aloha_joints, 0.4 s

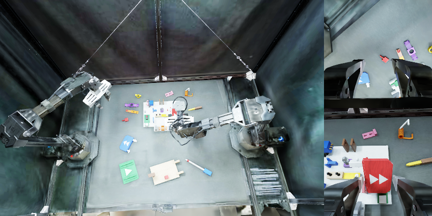R joints 0 17 19 -51 64 121, 147 -80 72, 71 1 -70, -1 -100 -3, 52. L joints 51 -17 29 1 78 -92, 195 304 171, 0 0 -100, 79 -62 0, 45. Camera -269 8 1036, 44 -1 -90, -5 -100 -2
[0.891, -0.290, 0.499, 0.011, 1.367, -1.613, 0.69, -0.004, 0.302, 0.340, -0.897, 1.117, 2.104, 0.80]

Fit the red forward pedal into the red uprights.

[0.891, -0.290, 0.499, 0.011, 1.367, -1.613, 0.70, -0.107, 0.254, 0.308, -0.714, 1.029, 1.918, 0.69]
